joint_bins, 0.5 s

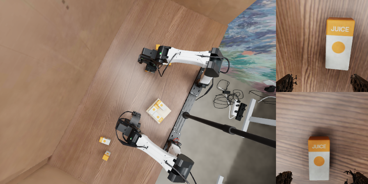R joints 10 110 88 -59 -1 -3, 399 -186 107, 18 3 -98, 22 -97 1, 61. L joints -2 97 68 -51 0 83, 340 239 96, 17 -1 -99, -98 -9 -16, 60. Camera 366 72 964, 3 -6 -100, -90 -44 0

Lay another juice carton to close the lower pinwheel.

128 130 124 128 127 129 174 128 130 127 128 128 128 172
